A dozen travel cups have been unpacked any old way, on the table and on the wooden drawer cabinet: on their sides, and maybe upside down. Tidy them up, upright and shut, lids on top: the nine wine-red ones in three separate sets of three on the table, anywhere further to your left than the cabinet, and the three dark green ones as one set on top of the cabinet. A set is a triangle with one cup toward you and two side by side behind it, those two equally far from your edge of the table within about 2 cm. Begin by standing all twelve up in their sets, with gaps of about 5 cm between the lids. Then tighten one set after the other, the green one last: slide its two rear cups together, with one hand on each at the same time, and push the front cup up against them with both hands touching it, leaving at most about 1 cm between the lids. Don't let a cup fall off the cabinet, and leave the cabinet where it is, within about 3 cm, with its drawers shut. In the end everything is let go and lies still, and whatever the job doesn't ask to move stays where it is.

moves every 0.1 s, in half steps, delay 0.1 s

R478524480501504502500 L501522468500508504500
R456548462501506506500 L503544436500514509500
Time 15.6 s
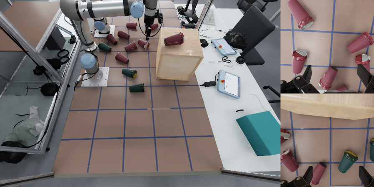C561 R518663465493600495503495400089 L518666593498600499509499400088

R432590438502518512500 L506582398501538511500
R412622422504526516500 L508610372501560511500
R402648411506536520500 L508632354503578510500
R397664405506544520500 L505646344503588510500
R394674404507544519500 L499654341506592515500
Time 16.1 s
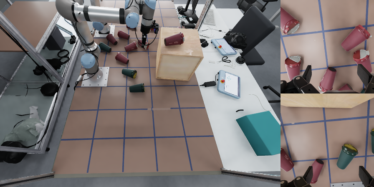C561 R509676456486599498493497400089 L520678578493600501487500401088

R394678404506544517500 L493660339508592520500
R396678407509542518500 L490666345514588527500
R396678412509540518500 L491670352517584529500
R405668425509536518500 L498664370518574527500
R414658438508532516500 L505658387519564524500
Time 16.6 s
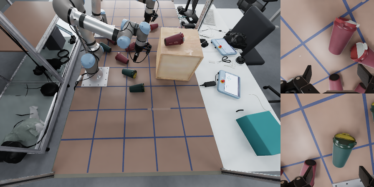C561 R493703442476597506472499404089 L519702555484598511444500417088

R431638457506526512500 L505644419515548517500
R444622475505518509500 L505630444513536511500
R461588486503512505500 L502594465508522507500
R475556495502506504500 L502560481505512504500
R486532498 L500534491501506502500
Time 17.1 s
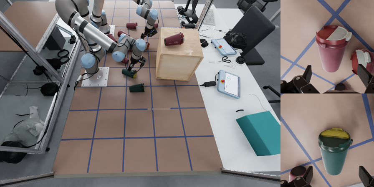C561 R483723435472595512460500408089 L519722543480595523426500433088

R493516499 L500516496
R497508499 L501508497
L499506498
L499504498
hold
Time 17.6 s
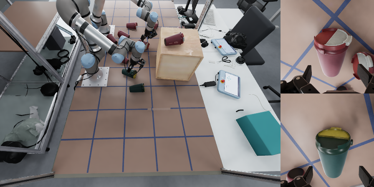C561 R482726435471595513459500409089 L520725542480595523425500434088

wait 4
R499520503 L498520505
R499544507499502498500 L497542511
R492568511 L493566517
R487586514 L489584522
R481588515 L487586523
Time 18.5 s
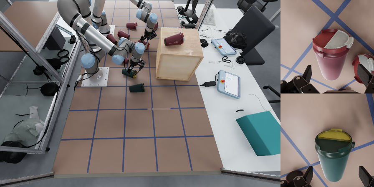C561 R482729436471595513459500409089 L519728543480595523424500435088

R478586514 L485584523
R479572511 L488572520
R482562509 L489560517
R488542506 L493542513
R491526505 L496526509
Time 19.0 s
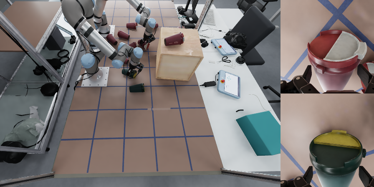C561 R479742437472595513459500409089 L517741546480595523424500434088

R495512503500500500460 L498512505500498500460
R498504501500500500460 L500504504500498500460
R501500502500500500460 L501500502500498500460
hold
R500500500500500500460 L502496499500500500460
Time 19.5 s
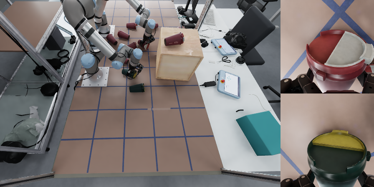C561 R478744438472595513459500409079 L516744547480595523425500434079

R500500500500500500460 L502496499500500500460
R500500500500500500460 L502496499500500500460
hold
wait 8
R505460504498498496490 L508472516495502494490
R510418506498496492490 L517444532490506489490
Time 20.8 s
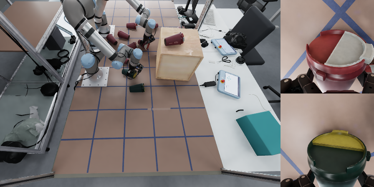C561 R478744438472595513459500409079 L517743547480595523425500434079

R532368519491492478490 L543424575472514476490
R551328530485488463490 L566412610457520464490
R572308544480482447490 L587414633440530454490
R587298554476480436490 L600418646429538449490
R598296564474478428490 L609426642422546448490
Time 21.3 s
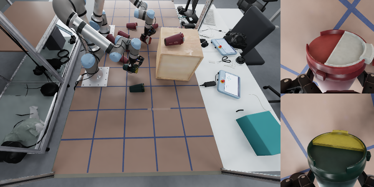C561 R484725441484599506463500407079 L524733558493599507420499440079

R608296570475478421490 L614430634417554448490
R615296575477480420490 L624434627416560455490
R617294579478482422490 L632434625416564460490
R620294580480488427490 L647444620415564465490
R621292582482494430490 L662454617415560470490
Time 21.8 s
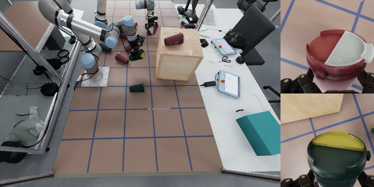C561 R500696451523597494474500404079 L542723577511593464406498466079

R625296582484502438490 L669474604410550474490
R630298582485508445490 L671490592406540479490
R642312582487516453490 L656512575411528485490
R655322582489522456490 L642528562416518489490
R672342580489528461490 L610548547434510494490
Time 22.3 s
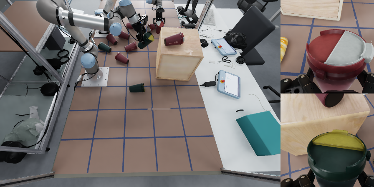C561 R517669462549586486474500404079 L563719590506568427400499492079

R687360579488530463490 L584564536449506497490
R700384577486532464490 L554556522468502499490
R710402576486532464490 L531542513481502498490
R718422574483530464490 L517526507490500498490
R725438573483526464490 L507514505
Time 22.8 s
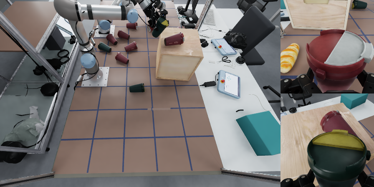C561 R548646474563572471458500409079 L578727595503544410400500497079

R725458573481520463490 L505508504
R723476574480512461490 L502504504
R704498568480504461490
R686514564480498461490
R647532550483494468490
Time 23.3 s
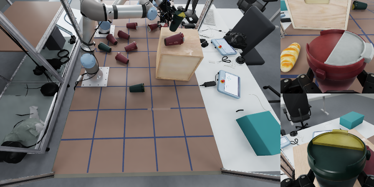C561 R581640485572556459450500413079 L578728596504542410400501497079

R615546540486494473490
R574540525491494482490
R544530516494496489490
R522516507496498493490
R511508503
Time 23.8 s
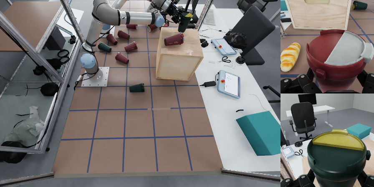C561 R598646491579543458453500412079 L578728596504542410400501496079

R505502502
hold
hold
hold
hold
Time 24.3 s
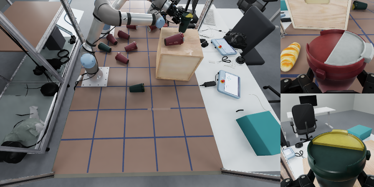C561 R599646491580542457453500412079 L578728596504542410400501496079

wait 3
R497508499 L500508500
R497514499 L500516500
R497520499 L500520500500502500490
R499524498500502500490 L500526500
R500520500 L499526498
R500520500 L500520500
R500514500500502500514 L500514500500502500514
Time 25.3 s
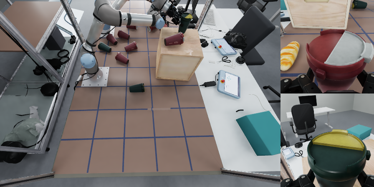C561 R599648491580542457453500412079 L578730596503543410400501497079

R500510500500500500510 L501510502500502500510
R500508500500500500510 L501506502500502500510
R498506501501500502510 L501504502498500501510
R472490515501500502510 L499488537499500503510
R444476531 L497472569
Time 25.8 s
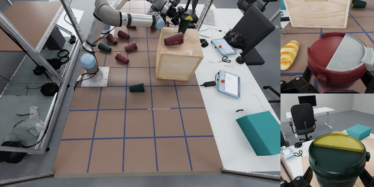C561 R599649491580542457452501412089 L578731596502543410400501498089

R402480550506492512500 L468454600507512501500
R367488564512486523500 L438440620513524500500
R337518573519476542500 L391436608523544497500
R318544578524468555500 L353432594533560494500
R307570579525464566500 L325438566540574491500
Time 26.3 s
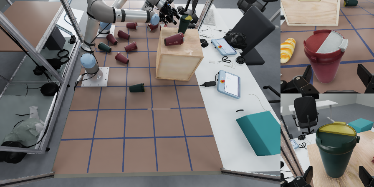C561 R584649499578551463457500410089 L572725609494547412400500507088

R300586579526460572500 L307444545545582488500
R298600575524460573500 L302454521547586482500
R297608573521460575500 L299462503549590477500
R300616570519458576500 L304470486548590471500
R301620569514458576500 L307476476548590466500
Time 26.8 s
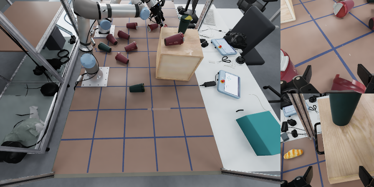C561 R556662511559579485476500403089 L544718615466567434412501547088

R305626567510458576500 L309482466545590461500
R309628565508456577500 L310486459542588456500
R313634565504454577500 L306492456539588453500
R317636565501454576500 L303494453533586451500
R322642565496452574500 L298500453526586450500
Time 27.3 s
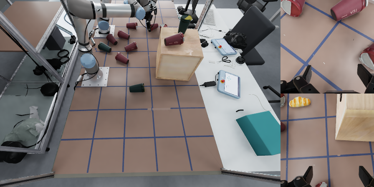C561 R527682521525597499499499400089 L515715610459586470443502582088

R326648565492450572500 L295502453523586452500
R333652564489450566500 L295508448516586453500
R339654563487450563500 L297512443512588453500
R355650555487456554500 L307520435507590456500
R371644546487460545500 L315524429501592459500
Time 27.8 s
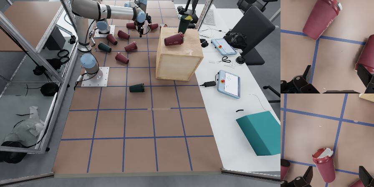C561 R502704531489599497524499403089 L485714602475597495485501599088

R398630533489470535500 L334532428500588464500
R419618522492478524500 L352538428497582468500
R447584511494486514500 L383550439496568475500
R467554506497492508500 L408558448496554479500
R483530502 L439548464496536488500
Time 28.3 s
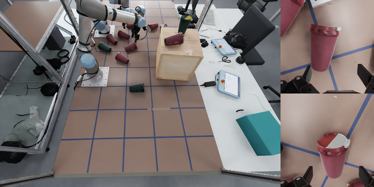C561 R487723535473596489539500408089 L461719591492600502529500596088

R491514500 L462536479498522492500
R496506500 L478520489498512496500
L490512494499506498500
L494506497
L497504499
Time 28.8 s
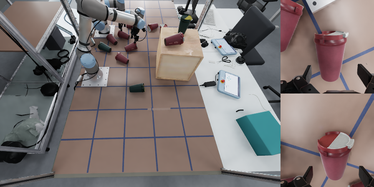C561 R485726535472595488540500408089 L455724588497600502541500591088

hold
hold
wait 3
R494520497 L500522500
R486542491 L497546499
R478566489 L495572498
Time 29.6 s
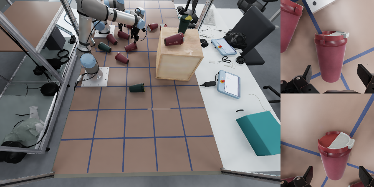C561 R485726535472595488540500408089 L455724588497600502541500591088

R473584487 L493590499
R473588487 L493594499
R474586489 L493590499
R478574489 L496576500
R482562491 L496564500
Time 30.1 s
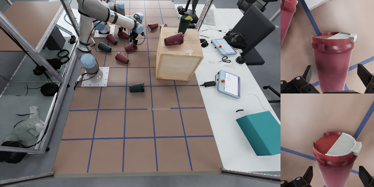C561 R482737534472595488540500408089 L454737588497600502541500591088

R487542493 L497544499
R491526496 L497526499
R495514498500500500460 L497512499500502500460
R497506499500500500460 L500504500500502500460
R498502501500500500460 L500500500500502500460
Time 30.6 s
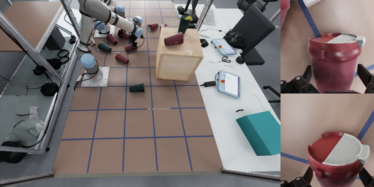C561 R480743533472595488540500408089 L454743588497600502541500591088

hold
R500500500500500500460 L500500500500500500460
R500500500500500500460 L500500500500500500460
R521466505503500492460 L508464512500490504460
R540432511507500483490 L514428522501480506490
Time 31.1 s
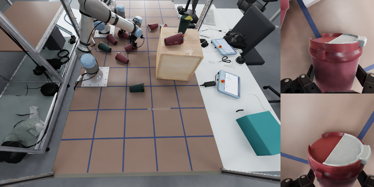C561 R480743533472595488540500408079 L454743588497600502542500591078

R591408527517502462490 L537400555503454514490
R639390543526504442490 L556382582505430522490
R678402561531508425490 L572380609505412531490
R704414572536510416490 L580382625503400537490
R716436582534514413490 L586388640499396541490
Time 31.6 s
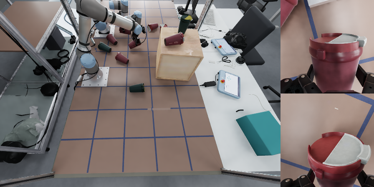C561 R494733538493600497539500408079 L460730596488599501517501599078

R722452590534516413490 L590392647494396546490
R725464591533516411490 L591402655487398549490
R729468591531516412490 L594410661482398552490
R733468580530514410490 L598426668474402554490
R735470572530512410490 L601440673468404555490
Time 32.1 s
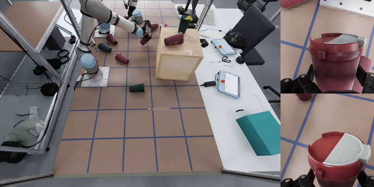C561 R527726551538592513532500405079 L473715618468593485464503593078

R735476563529508413490 L604462676459408555490
R734482557528504414490 L608478678454410555490
R718494547524502420490 L610496677446412553490
R702504542521502428490 L611510675440414549490
R665520532517500442490 L612526669433416544490
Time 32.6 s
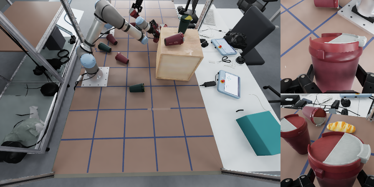C561 R562724561573564523529501404079 L489709644459575448424503565078

R632532524514500452490 L615538666428416539490
R589528515509500469490 L616552654424420535490
R556520507505500479490 L616562647421422530490
R531510504503500489490 L607568629424428523490
R518502500502500495490 L598574616428434517490
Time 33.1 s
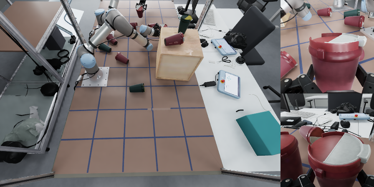C561 R580728565586544526529501404079 L506714667477541412403503526078

R511498499 L579578592440448511490
R506496499 L564580573452458507490
R504496500 L543562548468472503490
R502496499 L526544529480484501490
L515526515489490501490
